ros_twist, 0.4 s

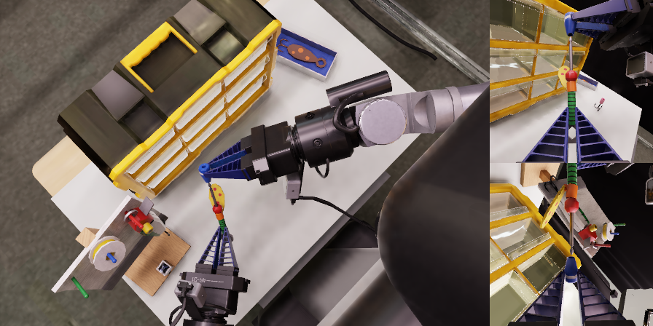R 312 31 288, 45 84 -31, -55 53 64, 19. L 230 89 190, 62 -78 -9, -72 -61 32, 11. Camera 178 82 1016, 14 -14 -98, -71 -71 0

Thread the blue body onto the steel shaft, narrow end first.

right_twist: {linear: {x: -0.011, y: 0.005, z: -0.014}, angular: {x: 0.00, y: 0.00, z: 0.00}}
right_gripper: {position: 0.000}
left_twist: {linear: {x: 0.000, y: 0.000, z: 0.000}, angular: {x: 0.00, y: 0.00, z: 0.00}}
left_gripper: {position: 0.000}
